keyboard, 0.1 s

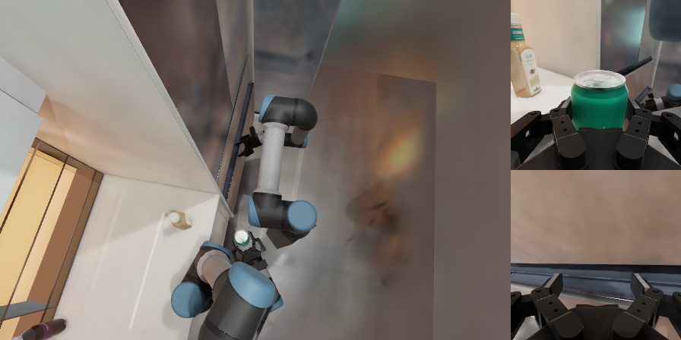R -108 1607 615, -88 38 -30, -17 34 92, 85. L -55 1234 72, -44 16 88, 89 -1 45, 61. Camera 2083, 0 96 29, 100 0 0

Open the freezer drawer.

R> a1 i1 l1 L> x40
